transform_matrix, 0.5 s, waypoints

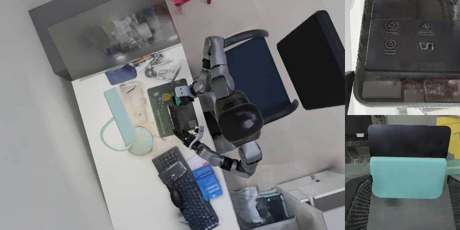R 153 -181 63, 68 2 -74, -19 -96 -20, 44. L 214 -47 69, 41 -82 -39, -43 20 -88, 71. Camera 242 -58 1486, -2 -5 -100, -92 40 0
right matrix: 0.710 -0.193 0.677 0.153 -0.275 -0.961 0.015 -0.181 0.648 -0.197 -0.736 0.063; gripper: 0.044
left matrix: -0.804 -0.429 0.411 0.214 -0.530 0.204 -0.823 -0.047 0.269 -0.880 -0.392 0.069; gripper: 0.071

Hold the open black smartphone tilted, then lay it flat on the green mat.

right matrix: 0.689 -0.213 0.693 0.161 -0.298 -0.954 0.003 -0.154 0.661 -0.208 -0.721 0.054; gripper: 0.030
left matrix: -0.848 -0.279 0.450 0.216 -0.508 0.190 -0.840 -0.048 0.149 -0.941 -0.303 0.077; gripper: 0.055
